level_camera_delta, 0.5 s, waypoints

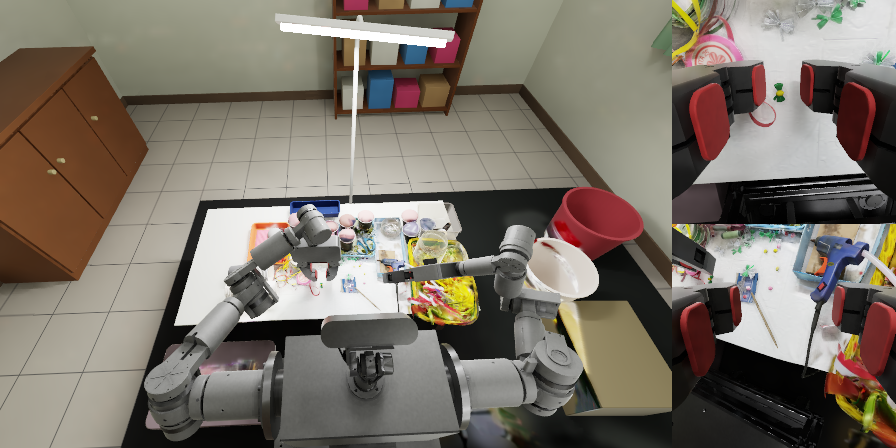R 227 1021 550, -44 82 36, 89 36 28, 106. L -70 1140 620, 6 100 8, 100 -5 -5, 47. Camera 1184, -1 79 62, 100 1 0

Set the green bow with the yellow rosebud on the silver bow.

R500500500500500500499 L500503496500500500494
